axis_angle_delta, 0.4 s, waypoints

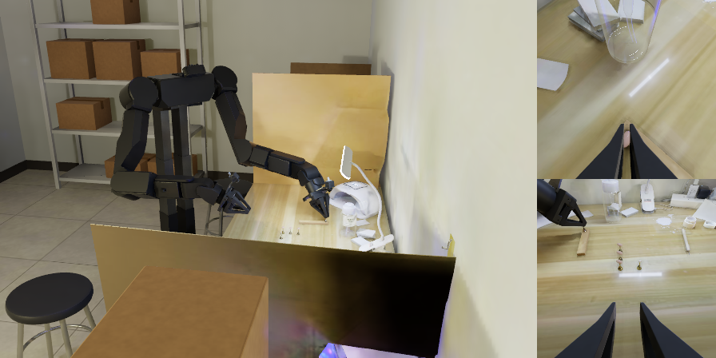R 537 -90 90, 72 55 -42, 61 -79 -1, 23. L 676 180 37, 63 -6 -77, -10 -99 -1, 5. Camera 1806 -1099 797, -71 62 -34, 66 75 0

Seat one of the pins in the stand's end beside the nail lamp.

right position: 0.0 0.1 0.0; rotation: 0.49 -0.84 0.24 0.1; gripper: 2.4
left position: -0.5 -0.3 -1.0; rotation: -0.14 0.95 -0.27 1.4; gripper: 1.6
